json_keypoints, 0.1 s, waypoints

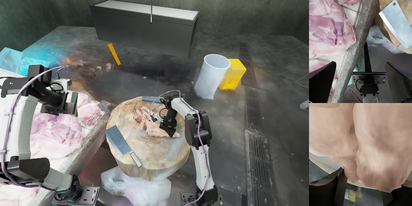R 363 -164 34, -24 19 -95, 96 -11 -27, 52. L 270 356 305, 47 1 -88, 0 -100 -1, 87. Camera -126 -62 825, 69 1 -73, 5 -100 2
{"right": {"points": [391.6, -187.4, 148.0, 328.3, -160.5, 43.4, 396.8, -168.1, 24.4]}, "left": {"points": [212.7, 354.6, 410.1, 269.4, 302.4, 303.7, 269.9, 409.4, 305.3]}}

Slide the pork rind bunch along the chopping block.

{"right": {"points": [411.5, -205.7, 157.9, 376.8, -198.8, 42.1, 406.8, -191.3, 37.8]}, "left": {"points": [212.7, 354.6, 410.2, 269.4, 302.4, 303.8, 269.8, 409.4, 305.3]}}
